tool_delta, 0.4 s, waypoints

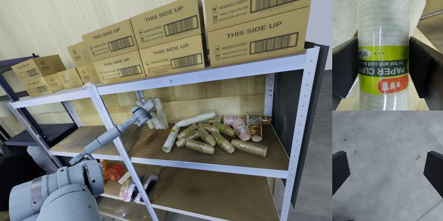R 608 898 -104, 47 82 33, 61 -3 -79, 88. L -231 418 941, -1 50 87, -87 43 -26, 46. Base. Head 54 32. Camera 613, -10 41 91, 97 24 0

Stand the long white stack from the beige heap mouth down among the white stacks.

R500500500500500500499 L463552549489480541497 B500500500
